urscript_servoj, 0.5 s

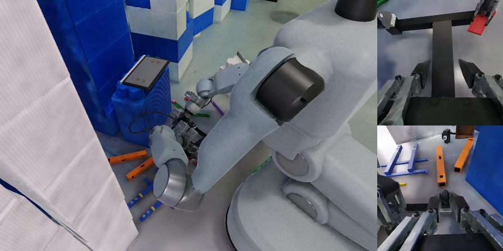R joints -20 84 -47 32 25 12 -47, 469 137 78, -3 80 -60, 100 0 -5, 22. L joints 48 -58 15 -69 8 0 53, 360 65 42, 0 -63 -78, -100 0 0, 51. Camera -143 566 1000, 50 -44 -75, -66 -75 0
servoj([-0.3496, 1.4687, -0.8168, 0.5518, 0.4428, 0.2059, -0.8281]) # right
rq_move(200) # right
servoj([0.8346, -1.0163, 0.2552, -1.2059, 0.1340, 0.0045, 0.9331]) # left
rq_move(126) # left

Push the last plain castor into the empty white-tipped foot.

servoj([-0.3665, 1.4213, -0.8248, 0.6521, 0.4171, 0.1911, -0.7676]) # right
rq_move(255) # right
servoj([0.8332, -1.0183, 0.2533, -1.2151, 0.1325, 0.0055, 0.9311]) # left
rq_move(123) # left
